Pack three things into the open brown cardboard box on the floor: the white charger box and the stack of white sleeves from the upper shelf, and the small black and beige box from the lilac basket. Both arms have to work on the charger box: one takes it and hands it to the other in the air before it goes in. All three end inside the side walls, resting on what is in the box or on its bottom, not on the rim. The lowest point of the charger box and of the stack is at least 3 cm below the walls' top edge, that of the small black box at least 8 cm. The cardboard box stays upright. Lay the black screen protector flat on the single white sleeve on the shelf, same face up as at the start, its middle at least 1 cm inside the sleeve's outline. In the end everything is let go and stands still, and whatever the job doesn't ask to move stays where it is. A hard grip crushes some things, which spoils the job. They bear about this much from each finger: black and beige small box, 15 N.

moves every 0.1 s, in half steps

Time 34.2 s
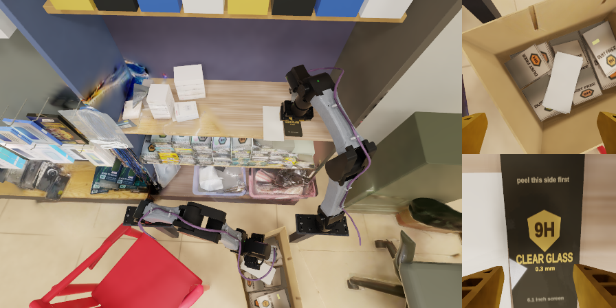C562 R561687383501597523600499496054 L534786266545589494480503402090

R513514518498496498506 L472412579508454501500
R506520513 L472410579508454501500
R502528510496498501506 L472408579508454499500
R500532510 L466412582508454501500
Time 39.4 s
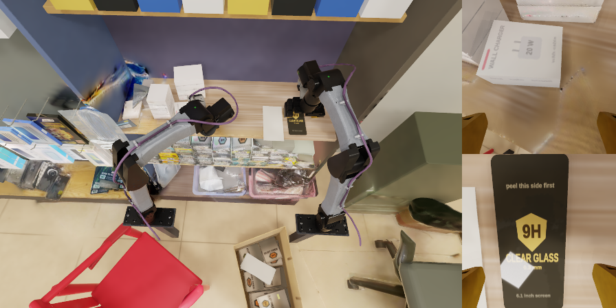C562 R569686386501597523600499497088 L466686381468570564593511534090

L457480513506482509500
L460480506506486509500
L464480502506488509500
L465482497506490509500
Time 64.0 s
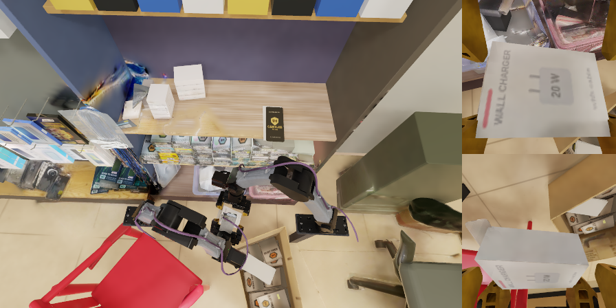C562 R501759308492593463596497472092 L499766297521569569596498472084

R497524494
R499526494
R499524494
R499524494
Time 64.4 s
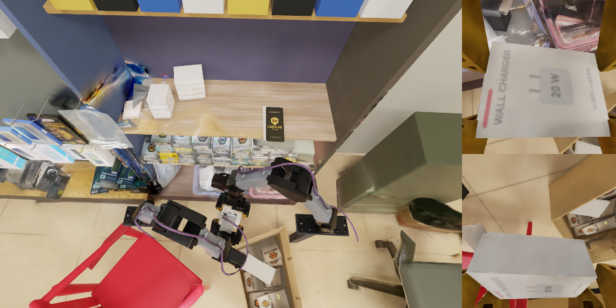C562 R501762307492593463596497472092 L499766297521569569596498472083

R499518496
R500514500
R500508500500500498483
R502508502500500498483
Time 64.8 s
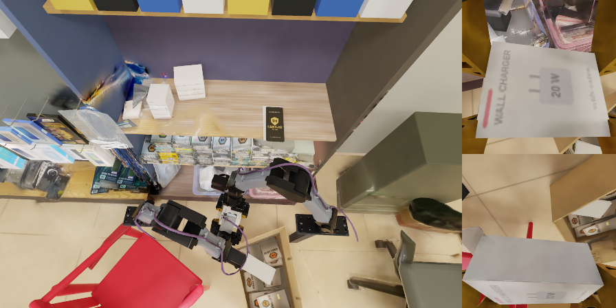C562 R501763306492593463596497472085 L499766297521569569596499472083

R504506499500500498490
R504506499500500498494
R504506499500500498494
R504506499500500498494
R504506499500500498504
R504506499
R504506501
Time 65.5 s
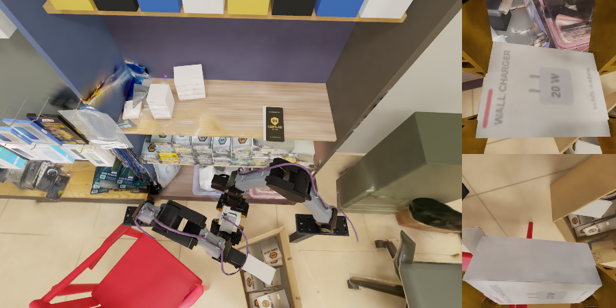C562 R501764306492592463596497472083 L499766297521569569596499472083

R504504501
R504504501
R504504501
R504504501 L502496502
R504504501 L500496502
R504502501 L502496502
R504502501 L500496502
R504502501 L500496502
R504502501
R504502501
R504502501 L500496502502500500514
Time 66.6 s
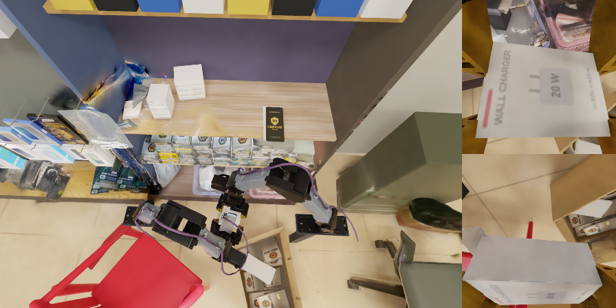C562 R501764306492592463596497472083 L499766296521570569596499472085

L500496502502500500511
L500498502502500500507
R498490500 L497504496
R496486501 L495506495494498503500
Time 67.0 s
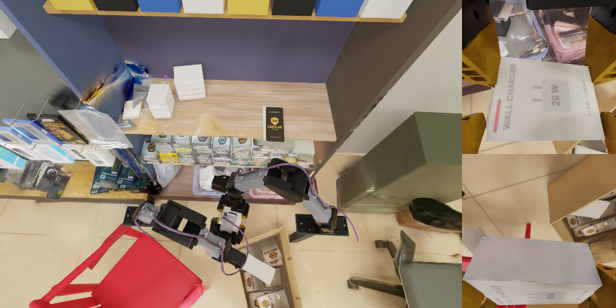C562 R502766306494592462596495472083 L500765298522567571596498472093

R496486501 L495508493492498503500
R496486501 L491494479492498503500
R496486501 L486480466494500503500
R496488501 L482466450494498503500
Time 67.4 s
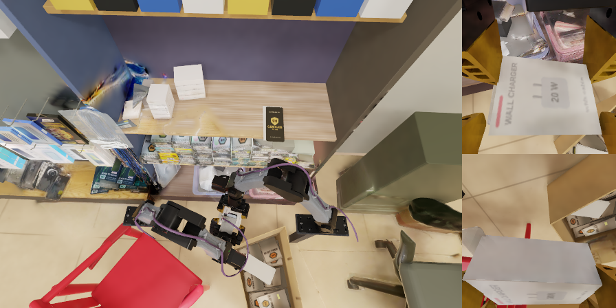C562 R502766306494592462596495472083 L500763296522566572596499471093

R496488503 L478456441492498501500
R519500495502496502500 L476450441492496501500
R541512488504492501500 L477452445490494500500
R556522481507490503500 L480468465492494501500
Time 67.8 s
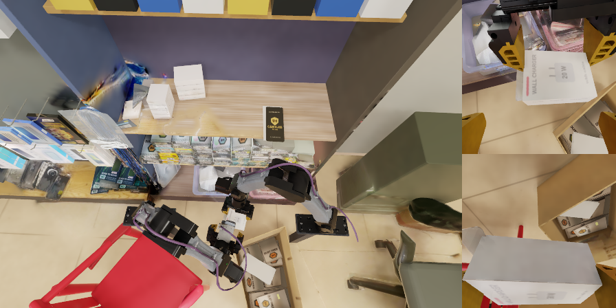C562 R509768304499592462596489473083 L498756287523566571595499469093

R548528484509488509500 L482484478492494501500
R537528488512486514500 L486496490492492501500
R529528491513484518500 L493500491490494502500
R529528491513482518500 L496500488490494500500
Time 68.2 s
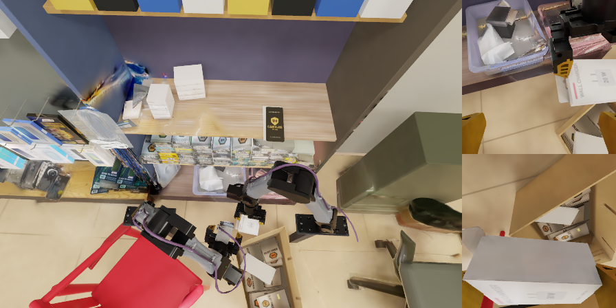C562 R523773299505593463597486478083 L496755287522566572596501471093

R529530491513482518500 L498502486490496500500
R531532491511482517500 L500500488489496498500
R531532491511482517500 L501500492492498499500
R531532491511482517500 L501498494
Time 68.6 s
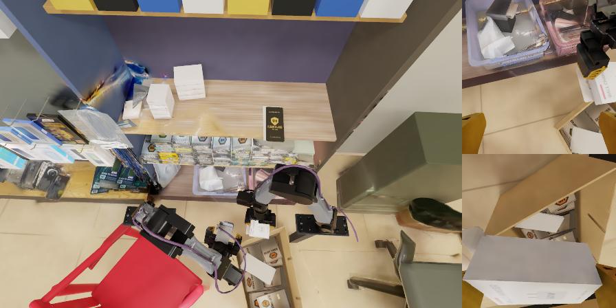C562 R536778295509593465598485485083 L496755286520568570596499473093

R532532487512480514500
R530532483512478514500
R529534479512478514500
R528536471512480514500
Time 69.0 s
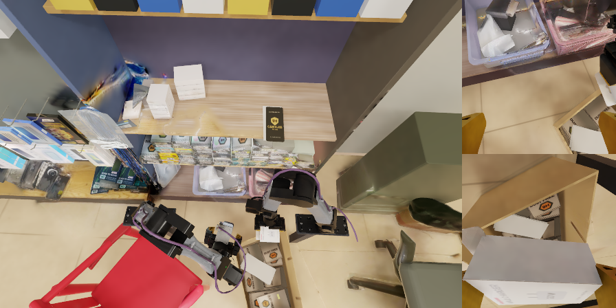C562 R546782290512594470599485495083 L496755286520569569596499473093

R527538465512480512500
R521540454512482510500
R518544447511486506500
R512544437511490504500 L504514524504498499500
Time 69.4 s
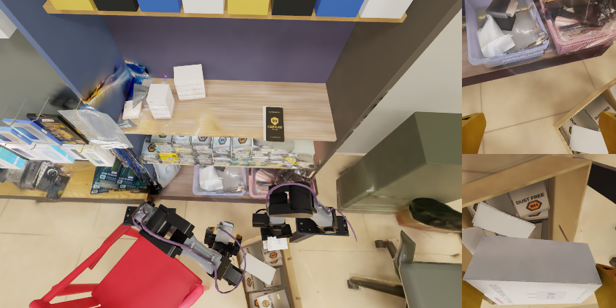C562 R554786282516596476599486509083 L496755286520569569596499473093

R507544432513492504500 L506526548508494499500
R501542429513496504500 L507540570510492498500
R499540427513498504500 L504550588514490502500
R496538426511502502500 L499558595519492503500
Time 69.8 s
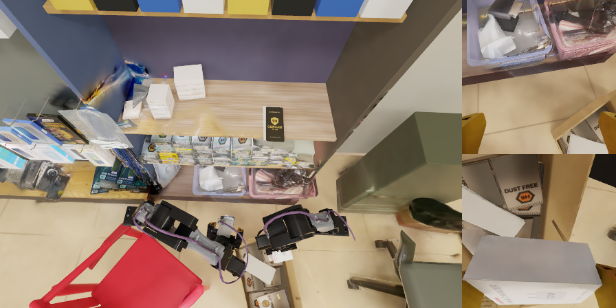C562 R558791270520597484597483519083 L497757293517569571598497479093

R486536421509502503500 L501564593521494505500
R477534417505500503500 L497564594521494505500
R479532416502496502500 L499562593521494505500
R485528419500492498500 L497560594521494503500
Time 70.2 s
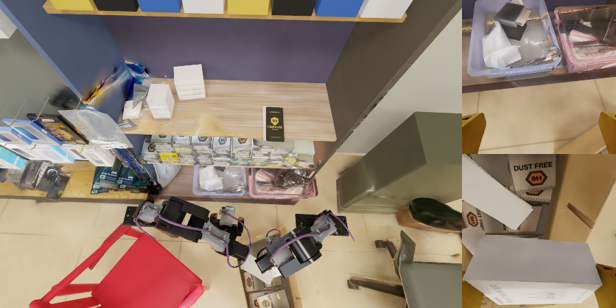C562 R554794255518597486596487526083 L498765306512565575599499486093

R492524424497490492500 L497560594521494503500
R498518425493486491500 L493558594521494505500
R500514425486482490500 L493558594521494505500
R512508421480480491500 L490556593521494505500
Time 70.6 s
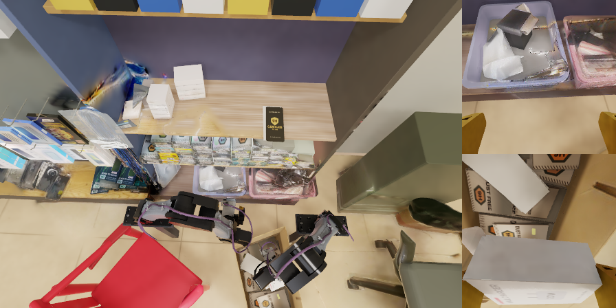C562 R550795243517597484593490535083 L499771319507561579600499492093

R517506416474480492500 L488556593521494505500
R525504413473480494500 L488556591521494505500
R524504407469480497500 L488554591521494505500
R514532425473486498500 L488554591521494505500
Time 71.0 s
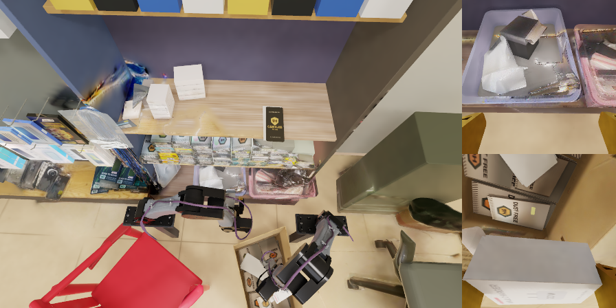C562 R553795232521595477589492546083 L498779332501557582600501498093

R503558441476492502500 L492552590521494503500
R496584460482496501500 L496548590523492502500
R495592468484498502500 L500546589522492501500
R489592469484500502500 L498546589522492501500
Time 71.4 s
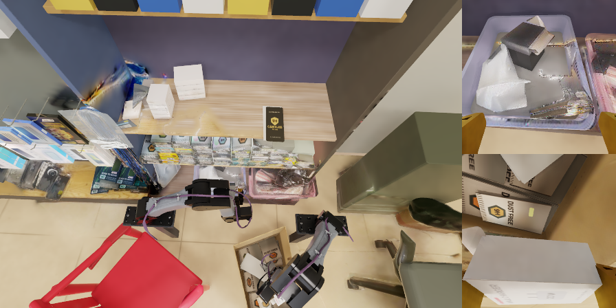C562 R555807230523594476587491548083 L498785344497552585600501503093

R486590466483500505500 L494546588522492501500
R487590468483500505500 L490546589521490503500
R489590469485500504500 L489544587521490503500
R492566473484500502500 L490532562518494501500
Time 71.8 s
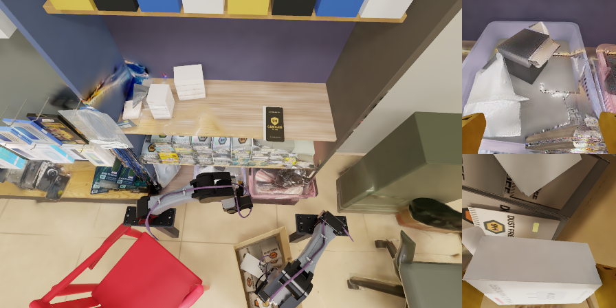C562 R554820229521594475587493548083 L498791357492548587600501509093

R494558475486500502500 L484530555518494501500
R496552476486500502500 L483528549517494503500
R496556476486500502500 L483530549517494503500
R501550484488500500500 L479528544515494504500
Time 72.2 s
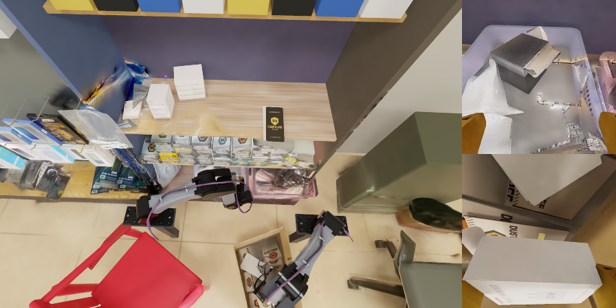C562 R553827228520594474587494548083 L499794364490545589599500511093

R504544485490500500500 L476524538513494504500
R503538483488500500500 L477524532513494504500
R501534484488500500500 L478522530512494502500
R504532485488500500500 L476522526512494502500
